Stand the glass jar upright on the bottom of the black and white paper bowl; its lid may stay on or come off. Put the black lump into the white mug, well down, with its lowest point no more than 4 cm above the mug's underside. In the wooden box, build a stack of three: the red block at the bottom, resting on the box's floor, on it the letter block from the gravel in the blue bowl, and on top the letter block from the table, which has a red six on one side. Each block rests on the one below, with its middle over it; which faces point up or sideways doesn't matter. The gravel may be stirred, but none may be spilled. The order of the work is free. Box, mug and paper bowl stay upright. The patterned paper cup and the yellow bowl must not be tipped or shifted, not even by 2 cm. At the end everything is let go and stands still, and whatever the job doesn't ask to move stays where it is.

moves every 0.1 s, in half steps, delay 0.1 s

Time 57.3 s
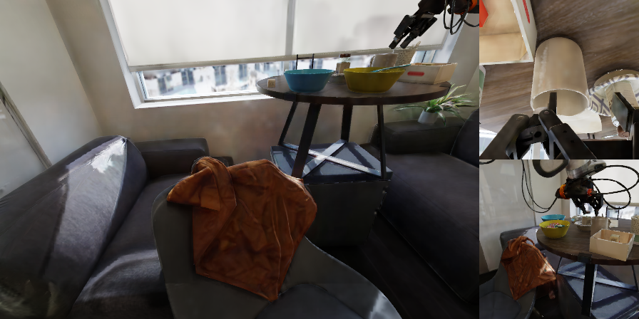C528 R644505465480586546408500462056e634436318

R405494492504510500500
R405494492504510500500
R405494492503510501500
R405494494503510501500
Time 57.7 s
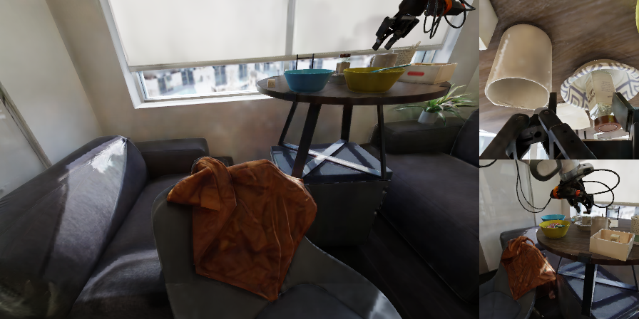C528 R630505466482586548406500465056e631436317

R408496495504508500500
R409498497504508500500
R408500499504510500500
R409502501504510498500
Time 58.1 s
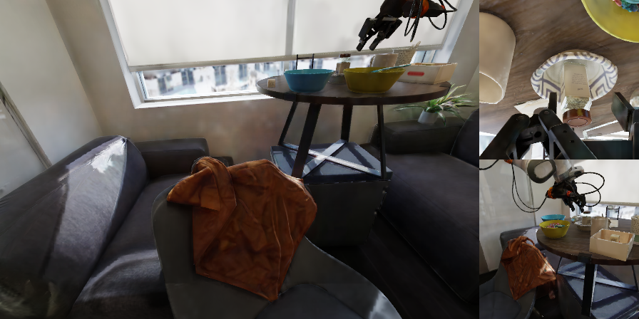C528 R615505466483586549405499468056e628436316

R408504505504510498500
R408506510504510498500
R408506514506510499500
R408504519506510499500
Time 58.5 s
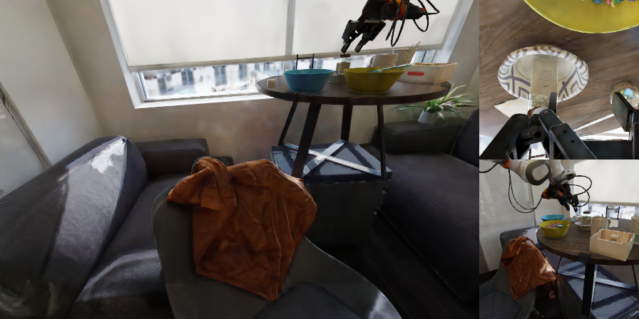C528 R601506465484586549404499471056e624436316

R404504521506510499500
R405504522505510498500
R404504525505510498500
R404504525505510498500
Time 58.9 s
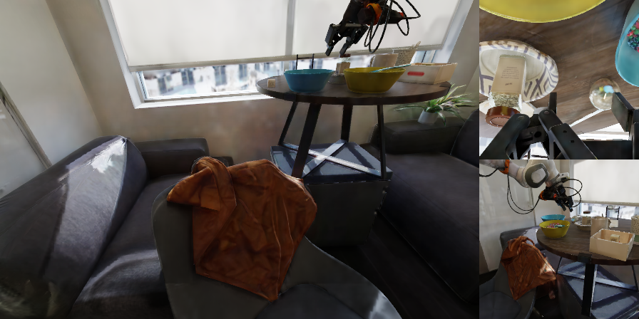C528 R587508466486585550403499475056e619438318

R405504527506510499500
R405506527506510499500
R407506528506510499500
R407508528505510498500
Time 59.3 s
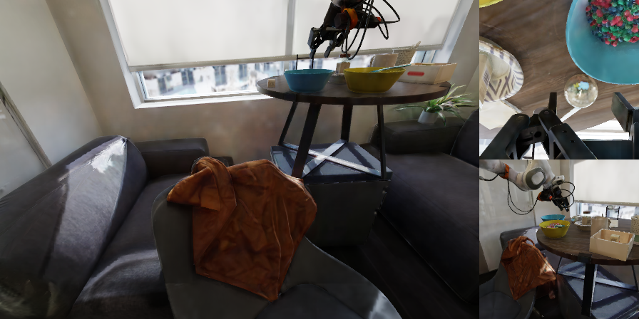C528 R571510467487585552402498478056e612442320

R407508528505510498500
R407510528505510498500
R407512526503512497500
R408514525503512497500
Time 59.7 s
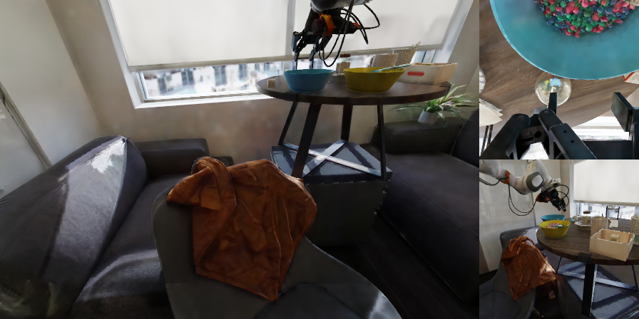C528 R558512469488584553402498481056e606447323

R409514527503512497500
R412516528503512497500
R418518527503510497500
R441512526502510495500
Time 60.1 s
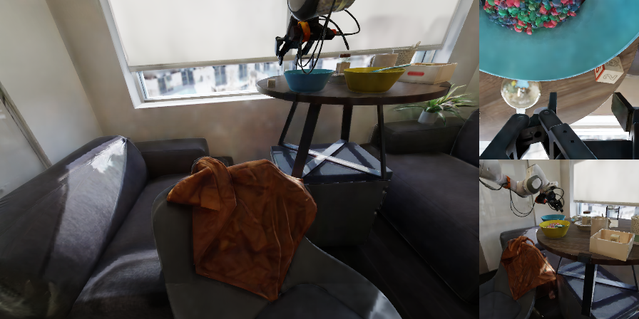C528 R544514470490583554401498485056e599453326

R451512524502508495500
R460510524503508497500
R464510522503508497500
R469510518503508497500
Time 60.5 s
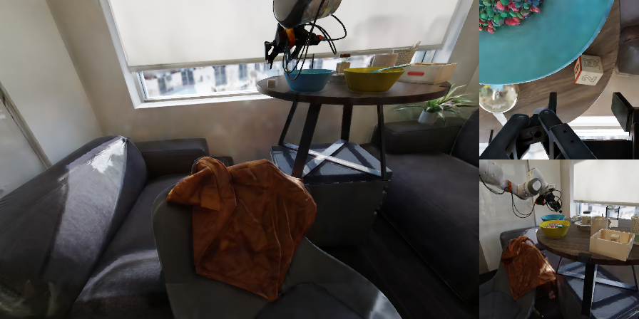C528 R536517472491583555401498486056e594460329

R477508517503508497500
R483508516503506497500
R489508516501506497500
R493510514501506497500
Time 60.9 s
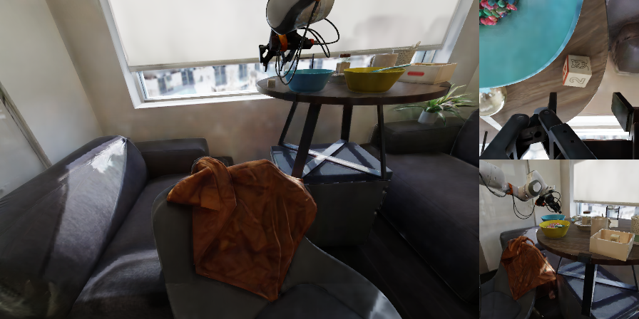C528 R532519473492583555401498488056e592464331

R495512513501506497500
R496512515501506497500
R498508514501506497500
R501504513
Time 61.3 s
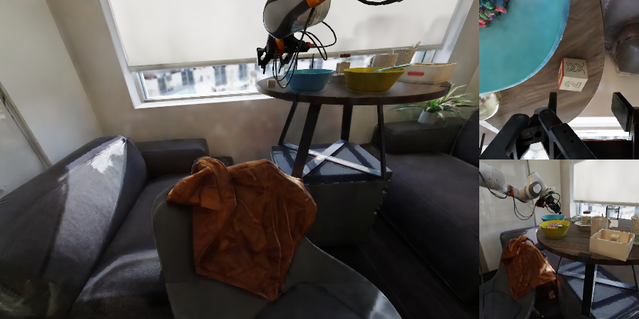C528 R530522474493583556401499488056e591466332

R505500511
R506498508
R506496508
R505496507
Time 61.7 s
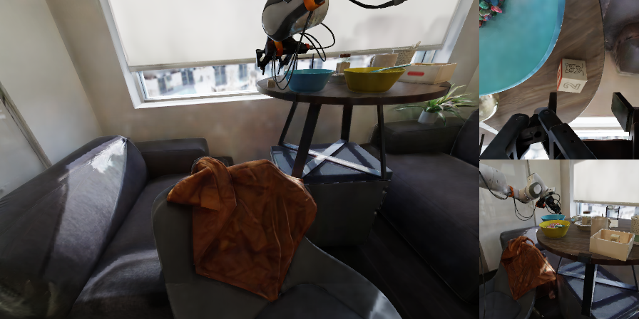C528 R530522475493583556401499489056e590468333

R505496507
R502498505
hold
hold
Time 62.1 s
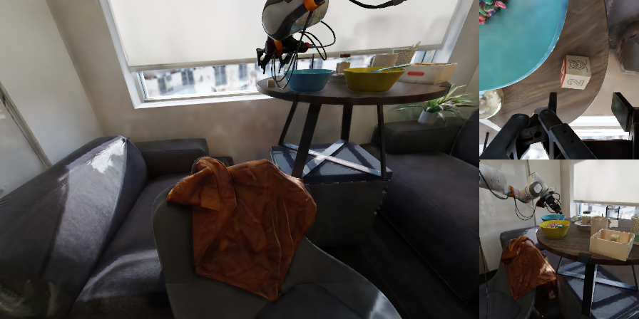C528 R531521476495583556400500491056e590468333

R497502499
R497502497
R498500496
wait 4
R504512509
R507524516
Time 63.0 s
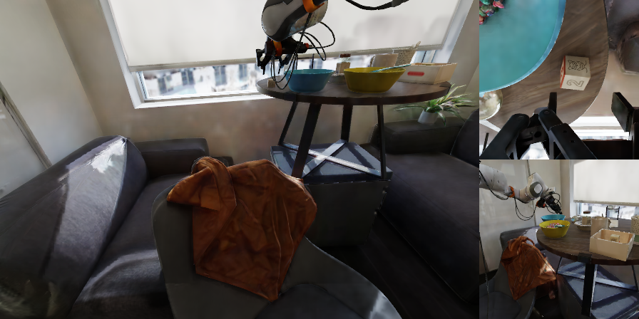C528 R530522476495583556400500491056e590469334

R509530520
R505534522
R498532521
R493528518
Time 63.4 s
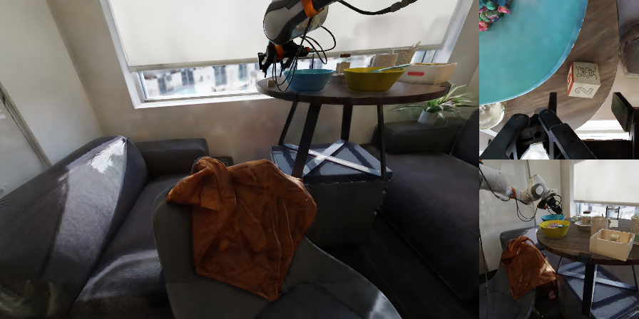C528 R532526477496583555400500492056e591470335

R490524517
R489516516
R489514516503496503500
R489516516503496503500
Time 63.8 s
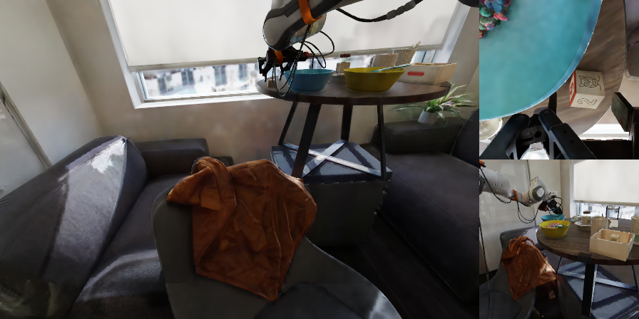C528 R532529478496584554400501492056e591473337

R491516515503496503500
R491514515505496502500
R490510513505496502500
R490504511505496502500
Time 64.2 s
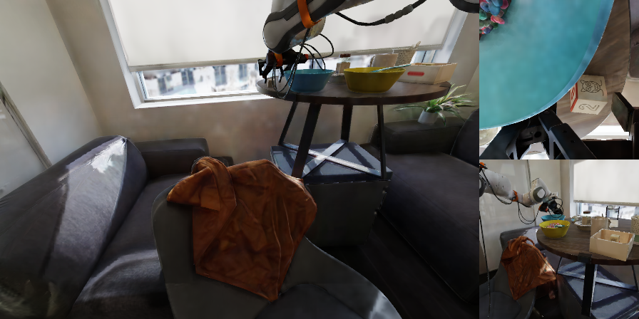C528 R533531479496584554400501492056e591474338

R490502511505496502500
R490500511505496502500
R491502510505496502500
R492502508
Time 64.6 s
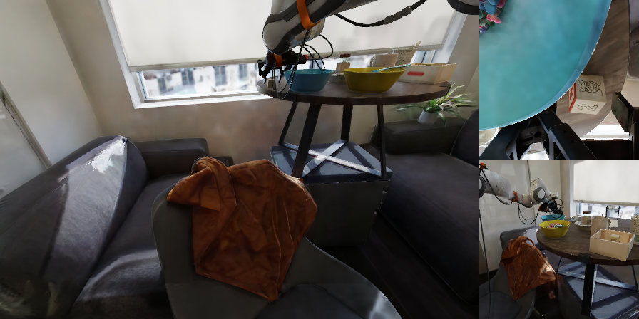C528 R532531479496583555400501491056e591474338

R496504506
hold
hold
hold
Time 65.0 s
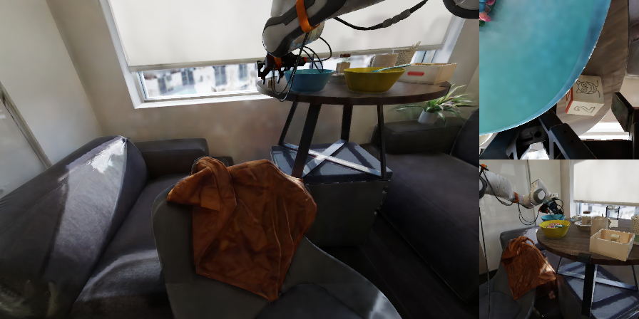C528 R531532480494583556400500490056e590475338

R502496499
hold
hold
hold
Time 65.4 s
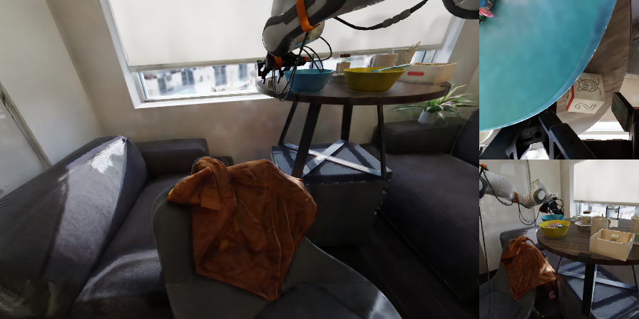C528 R531532481494582556401500490056e590475338

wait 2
R499500498498500501460
R499502498498500501460
R501502497498500501460
R502500499499500498460
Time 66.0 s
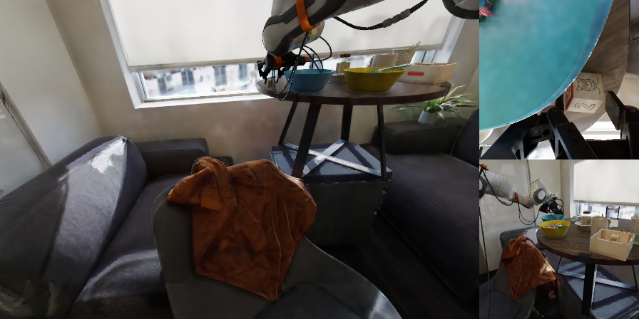C528 R531531481494582556401500490035e590475338

R502500499499500498465
R502500499499500498470
R502474490500500500470
R505448482500500500470
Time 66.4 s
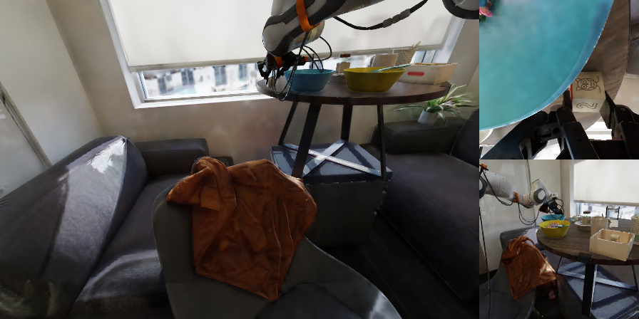C528 R531531481494582556401500490030e590475338

R518418470500498500490
R532396459497496499490
R553400452495494498490
R571412449493494499490
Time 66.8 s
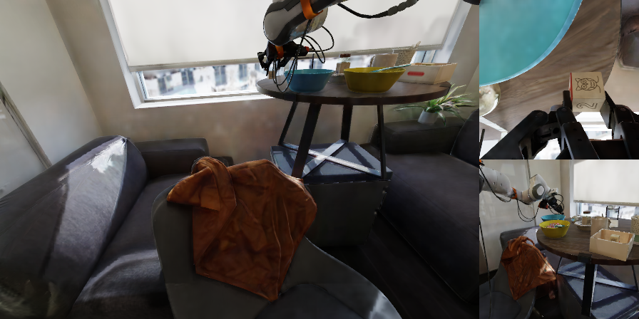C528 R532521480493581559401499488030e592470336

R584432448492494497490
R591450449492494497490
R593462448492494497490
R594466450495492498490
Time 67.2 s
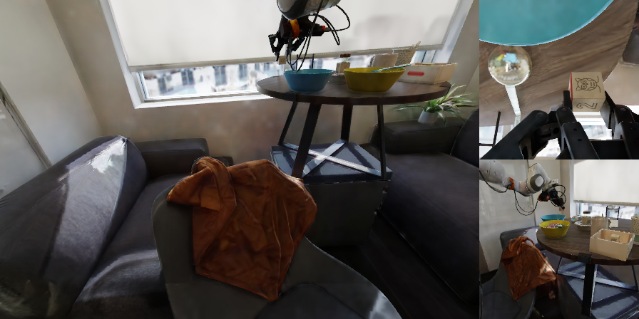C528 R542509478492581557401500486030e597459331

R594470454496492500490
R595472458498490501490
R596474460498490501490
R594478461498490501490
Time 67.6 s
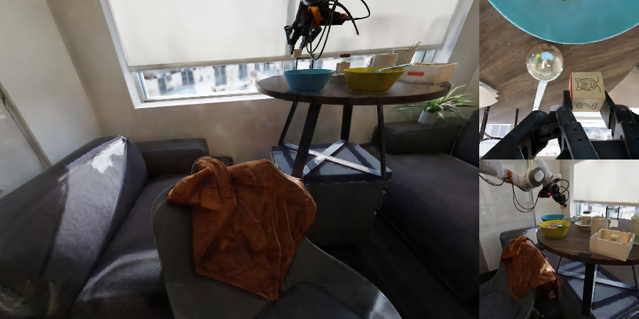C528 R556503475491583556401501483030e603451327

R590480462499490503490
R587482464500490504490
R585484465500490504490
R582486464500490504490
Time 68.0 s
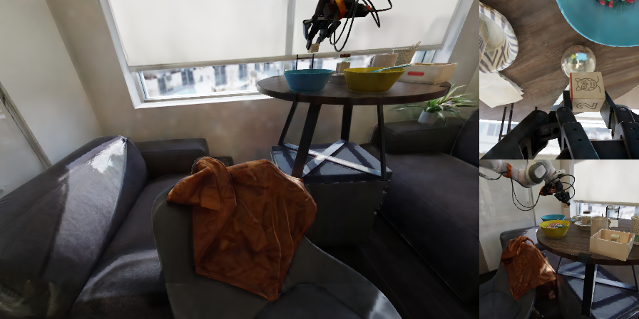C528 R572500474491583555402502481030e611445323

R580488464500488504490
R579488465501488506490
R579490467501488506490
R580490469502488505490
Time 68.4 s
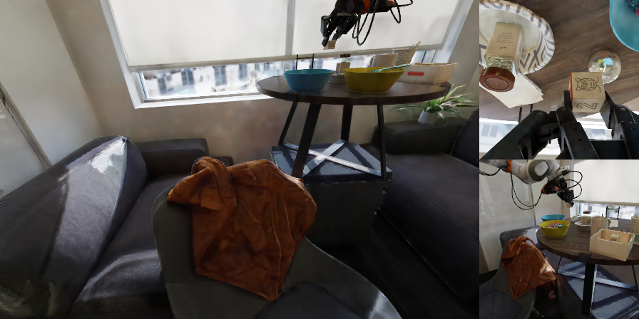C528 R586498472489583554403502478030e617440321

R580490469502490504490
R579492472502490504490
R577492472502490504490
R576494473502488505490
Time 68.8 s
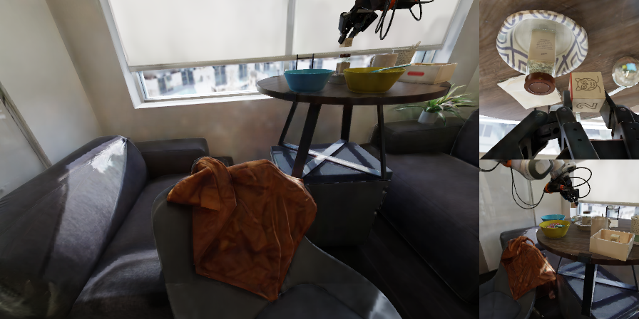C528 R601497471487583554403502475030e623438318

R578496474502488504490
R578498474502490504490
R578498474500490504490
R576500473500490504490
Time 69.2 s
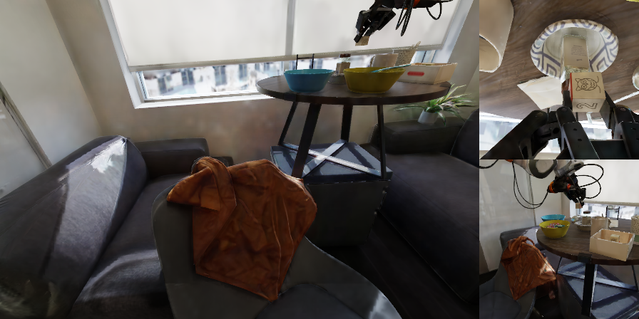C528 R618497471485583554404501471030e628436317

R576500473499490503490
R576502473499488503490
R574502474497488503490
R576504473497488503490
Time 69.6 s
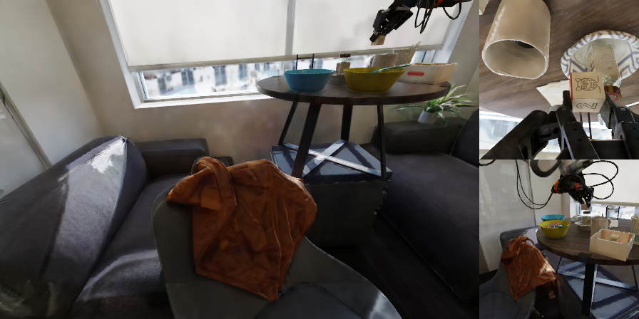C528 R630497471483582554405501468030e631436317

R577504477497490503490
R576502479499490503490
R576502484499490503490
R577502486499490503490
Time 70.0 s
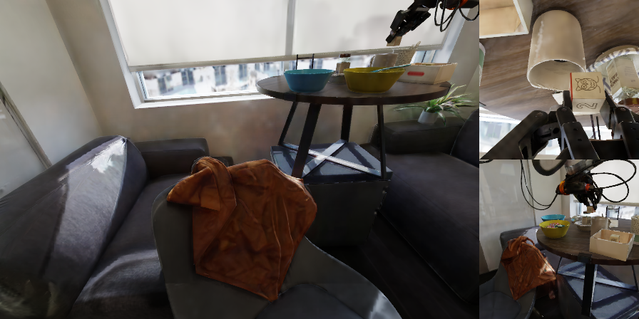C528 R644499469481583553406501465030e635436318

R578504489499490503490
R581508495498490501490
R583512500498490501490
R583516505498492501490
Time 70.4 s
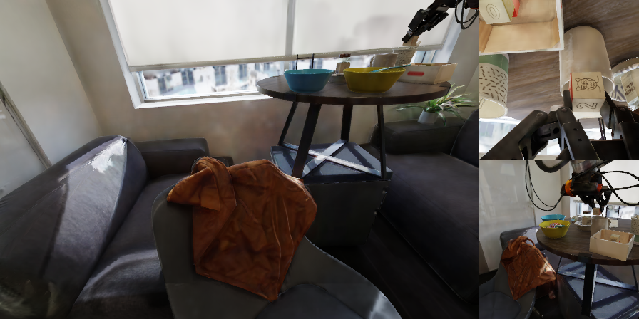C528 R658500467478582552408500461030e638436318

R584522507498492501490
R579522506500492500490
R558518507499494498490
R547518508
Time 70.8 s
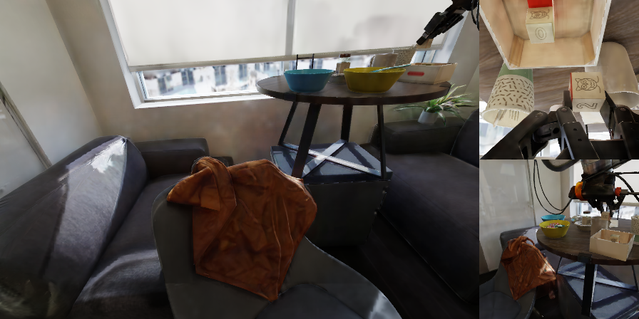C528 R671502467476582552409500458030e641438322

R535516509498494501490
R530516509498494501490
R531516506
R526512504
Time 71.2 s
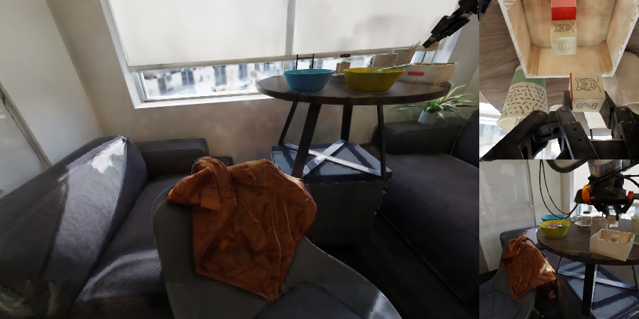C528 R678505467476582551410500456030e643440325

R517512503
R509514505
R506516504
R505518502
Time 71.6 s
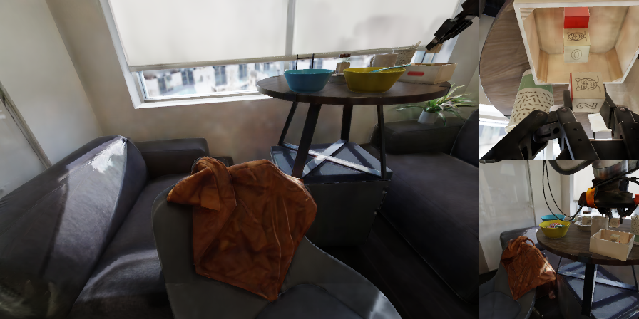C528 R681507467476582551410501456030e644441327

R507518501499496503490
R505514502
R503508501
hold
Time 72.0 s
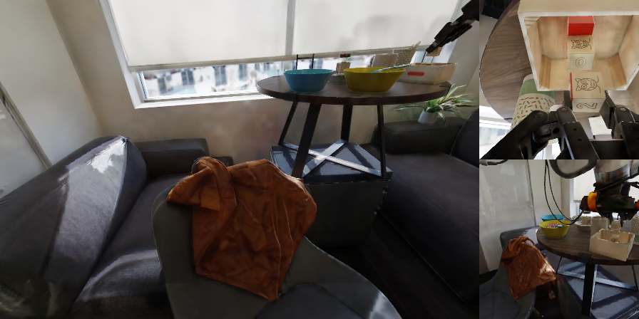C528 R682509467475582551411500455030e644442328

R496500502
R495498502
R496500502
R496500502
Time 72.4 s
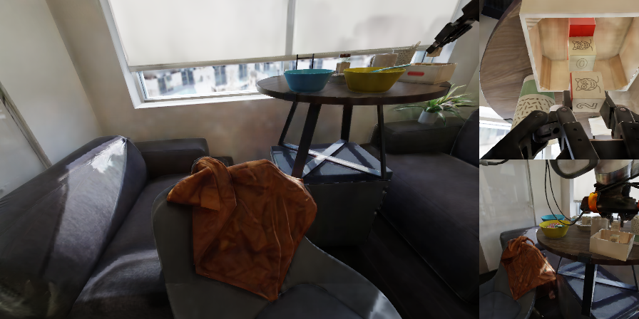C528 R682510468475582551411500455030e644442328

hold
hold
hold
hold
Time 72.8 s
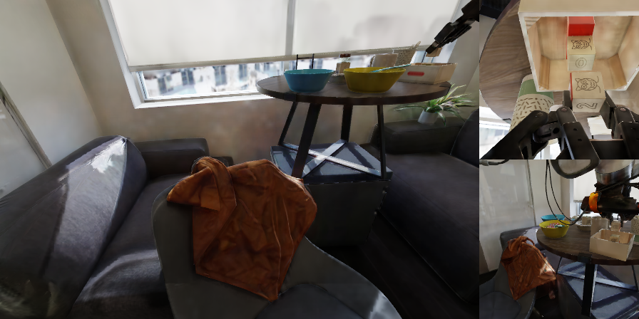C528 R682510468474582550411499454030e645442328

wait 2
R501510502
R502518504500498500490
R502524504
R502524505499496498490
